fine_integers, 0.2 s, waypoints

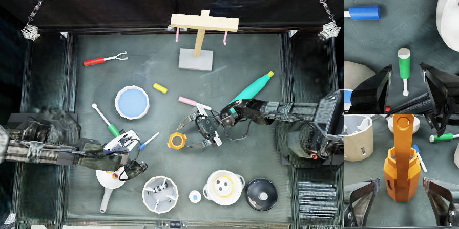R 3 -28 65, -43 81 -40, 88 47 1, 64. L -4 213 41, 24 20 -95, -64 77 0, 40. Camera -3 -5 843, 11 3 -99, 1 -100 -3
333,-2798,6523,-10557,-17619,-6975,6424,-350,21330,4135,-9681,26704,1596,4011

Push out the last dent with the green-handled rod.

-46,-2042,5573,-10681,-17634,-6868,6519,-69,21357,3244,-9900,26623,1551,4044
